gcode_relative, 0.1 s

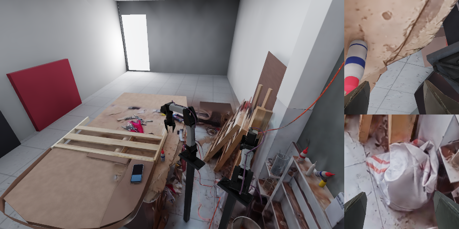R 261 -122 245, 89 26 -38, 29 -96 2, 57. L -13 467 200, 0 -2 -100, 82 -57 0, 44. Camera -801 -405 1064, 59 63 -50, 73 -68 0

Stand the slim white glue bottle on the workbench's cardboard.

T1 G91 G1 X11.6 Y-24.5 Z-0.6 A-0.1 B-0.1 C-5.2 S56.9
T2 G91 G1 X0.0 Y0.0 Z0.0 A0.0 B0.0 C0.0 S43.6
